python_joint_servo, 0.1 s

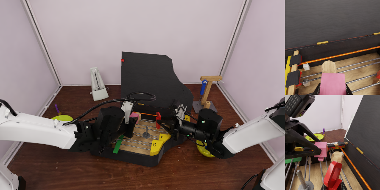R joints 43 91 24 63 -18 -1, 261 -84 160, 47 88 -7, 88 -48 -1, 18. L joints -64 94 51 17 -31 -14, 277 30 156, 80 -47 -39, -50 -86 1, 30. Camera -163 -8 630, 78 -1 -62, -2 -100 -1
right.servo_j([0.758, 1.583, 0.413, 1.100, -0.321, -0.015])
right.gripper.move(0.018)
left.servo_j([-1.125, 1.644, 0.891, 0.298, -0.545, -0.250])
left.gripper.move(0.030)

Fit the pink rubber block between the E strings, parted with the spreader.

right.servo_j([0.681, 1.609, 0.464, 1.121, -0.527, -0.042])
right.gripper.move(0.000)
left.servo_j([-1.182, 1.722, 0.974, 0.203, -0.729, -0.385])
left.gripper.move(0.000)
